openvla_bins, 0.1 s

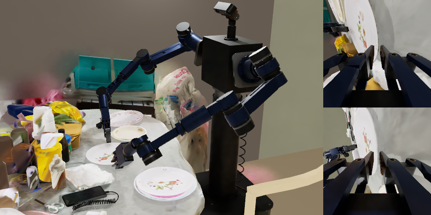R -271 168 1917, 20 79 -58, -11 61 78, 12. L -212 250 1686, -40 38 83, 21 92 -32, 13. Camera 851, 0 -94 -34

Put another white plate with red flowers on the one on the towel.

127 124 131 128 128 128 44 129 126 124 128 128 128 45
